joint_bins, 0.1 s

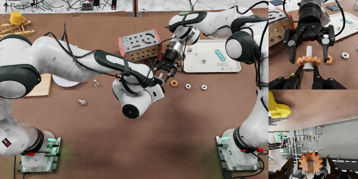R joints 17 42 8 -100 51 79 37, 317 -124 151, -87 46 -16, -48 -87 8, 72. L joints -44 26 -31 -118 102 138 -124, 289 -109 152, 68 -39 -62, -50 -87 0, 24. Camera -188 -2 1049, 44 2 -90, -1 -100 -2

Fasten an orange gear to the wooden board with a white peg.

126 131 126 136 127 123 129 206 128 128 128 128 128 128 128 0
